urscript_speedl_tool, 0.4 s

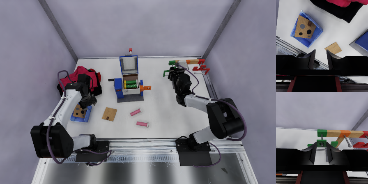R 221 652 559, -3 1 100, 100 -5 4, 34. L -317 737 341, -26 94 23, 79 7 61, 42. Camera 860, -1 86 51, 100 2 0

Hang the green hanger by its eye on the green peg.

speedl(in_tool([-0.001, -0.001, 0.001, 0.01, -0.01, 0.00]), a=5) # right
rq_move(117) # right
speedl(in_tool([-0.141, 0.050, 0.016, 0.12, -0.58, -1.19]), a=5) # left
rq_move(130) # left
